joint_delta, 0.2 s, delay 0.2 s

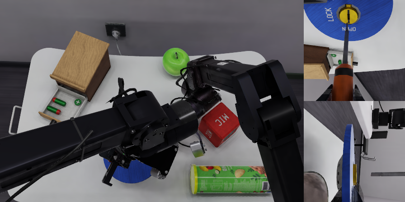R joints 24 146 98 -83 -69 140, 268 -15 98, -60 76 -24, -7 25 97, 8. L joints -61 106 91 -80 -27 51, 233 58 216, 30 28 -91, -89 42 -17, 20. Camera 7 0 865, 43 -2 -90, 0 -100 2

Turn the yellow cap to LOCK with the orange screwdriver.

R500500500500500500492 L502504480526500505480
